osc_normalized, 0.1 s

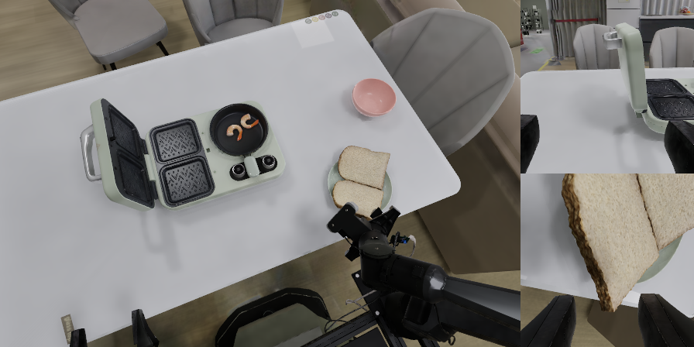R 201 -294 82, 39 -45 -80, 36 -73 58, 39. L 184 286 197, 100 -4 -6, -4 -100 -5, 83. Camera 156 19 784, 34 -14 -93, -34 -94 2

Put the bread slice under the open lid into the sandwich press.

[-0.016, -0.011, -0.014, -0.032, 0.016, 0.044, 0.04, 0.000, 0.000, 0.000, 0.000, 0.000, 0.000, -1.00]
